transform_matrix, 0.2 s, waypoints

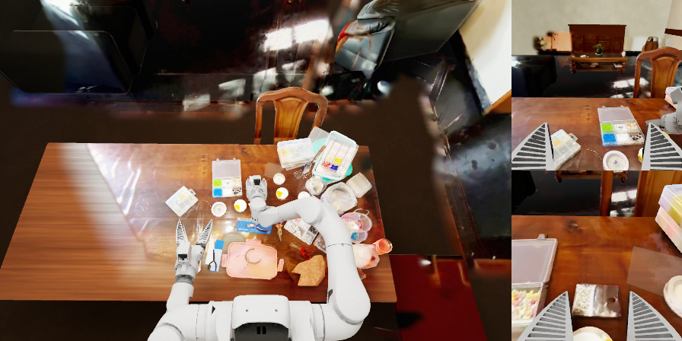R 636 3 31, 72 2 -70, 3 -100 0, 74. L 345 256 278, 94 -1 -35, -1 -100 1, 119. Camera 50 21 1415, 42 -1 -91, 0 -100 1
right matrix: 0.697 0.026 0.716 0.636 0.016 -1.000 0.020 0.003 0.717 -0.002 -0.697 0.031; gripper: 0.074
left matrix: 0.354 -0.011 0.935 0.345 0.008 -1.000 -0.015 0.256 0.935 0.012 -0.354 0.278; gripper: 0.119

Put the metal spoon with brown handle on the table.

right matrix: 0.694 0.036 0.719 0.634 0.025 -0.999 0.025 0.006 0.720 0.001 -0.694 0.052; gripper: 0.079
